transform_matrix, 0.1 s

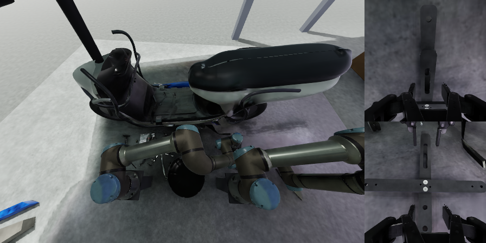R 239 -624 61, 21 57 -79, 95 -32 3, 53. L 288 -464 96, -8 -25 -97, 95 -32 0, 51. Camera 65 1 1120, 46 2 -89, 3 -100 -1
right matrix: 0.238 0.947 0.213 0.239 0.756 -0.319 0.571 -0.624 0.609 0.025 -0.793 0.061; gripper: 0.053
left matrix: 0.306 0.948 -0.084 0.288 0.916 -0.317 -0.246 -0.464 -0.260 -0.002 -0.966 0.096; gripper: 0.051

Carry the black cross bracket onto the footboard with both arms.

right matrix: 0.238 0.947 0.214 0.239 0.756 -0.319 0.571 -0.609 0.609 0.026 -0.793 0.044; gripper: 0.052
left matrix: 0.306 0.948 -0.084 0.282 0.916 -0.317 -0.246 -0.465 -0.260 -0.002 -0.966 0.072; gripper: 0.052
